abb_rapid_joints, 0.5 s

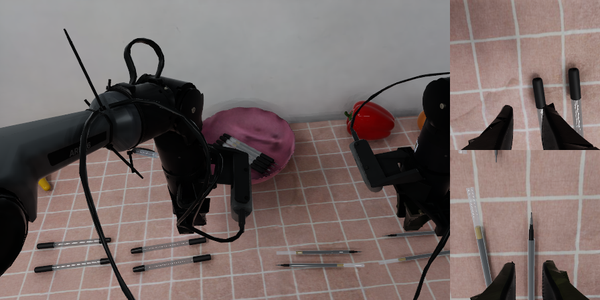R joints 12 111 -73 0 56 -81, 352 -226 57, -2 -1 -100, 100 5 -2, 17. L joints -26 119 -91 -3 63 65, 367 96 72, 2 -3 -100, -100 3 -2, 19. Camera 22 23 557, 70 4 -71, -1 -100 -7
T_ROB_R: MoveAbsJ [11.6,110.8,-73.2,0.0,56.5,-81.4], vmax, fine, tool0;
T_ROB_R: g_MoveTo 17.2;
T_ROB_L: MoveAbsJ [-26.5,118.7,-90.6,-2.7,63.2,64.6], vmax, fine, tool0;
T_ROB_L: g_MoveTo 19.3;

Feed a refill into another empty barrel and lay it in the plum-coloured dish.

T_ROB_R: g_MoveTo 17.5;
T_ROB_L: MoveAbsJ [-26.5,118.2,-87.6,-1.5,62.8,57.7], vmax, fine, tool0;
T_ROB_L: g_MoveTo 20.4;
